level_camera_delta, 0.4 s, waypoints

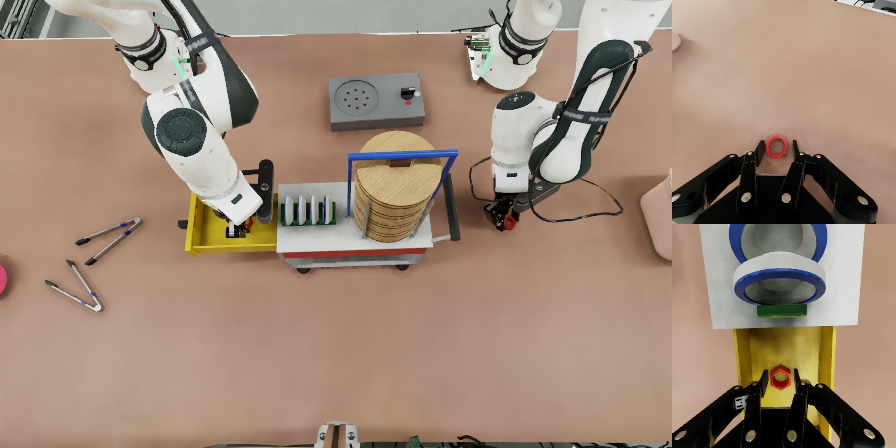R -225 782 303, 0 100 0, 3 0 -100, 45. L 432 919 346, 24 88 -41, -86 0 -51, 50. Camera 933, -2 94 35, 100 2 0

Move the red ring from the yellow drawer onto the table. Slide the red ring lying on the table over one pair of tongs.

R500500500500500500501 L501497502500500500501
